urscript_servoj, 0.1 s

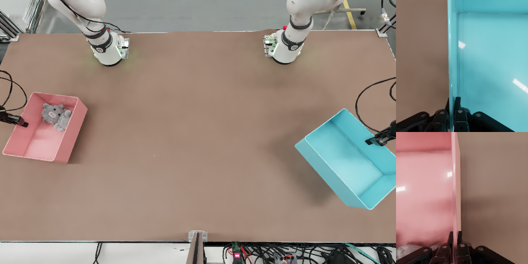R joints -17 21 -19 -119 18 135 -39, 485 -838 102, 1 10 -99, -13 -99 -10, 4. L joints 14 18 4 -107 -8 127 -11, 603 708 191, 4 -8 -100, 56 -82 9, 3. Camera 826 24 936, -34 -2 -94, 0 100 -2
servoj([-0.2883, 0.3620, -0.3269, -2.0753, 0.3162, 2.3584, -0.6788]) # right
rq_move(244) # right
servoj([0.2433, 0.3114, 0.0669, -1.8675, -0.1355, 2.2104, -0.1998]) # left
rq_move(245) # left

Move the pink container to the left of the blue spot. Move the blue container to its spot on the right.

servoj([-0.1775, 0.2209, -0.3240, -2.2654, 0.2606, 2.4307, -0.5476]) # right
rq_move(255) # right
servoj([0.2283, 0.2271, 0.0707, -1.8638, -0.0899, 2.1273, -0.2337]) # left
rq_move(255) # left
